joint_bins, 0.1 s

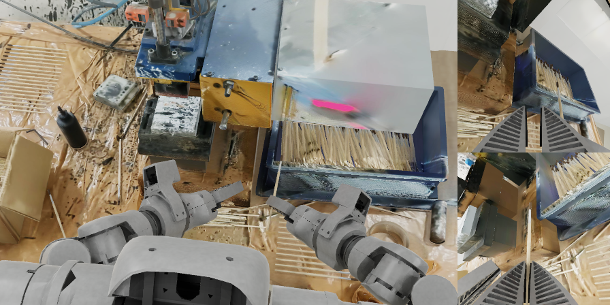R joints -105 -35 5 -136 98 -37 -27, 408 -74 163, 62 56 -55, -4 -67 -74, 5. L joints 102 2 0 -143 -63 59 25, 423 10 177, 69 -51 -52, -5 -74 67, 18. Camera -172 -56 1147, 57 7 -82, 12 -99 0

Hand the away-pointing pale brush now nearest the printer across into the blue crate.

130 124 135 135 132 124 134 2 132 132 128 126 136 123 126 42
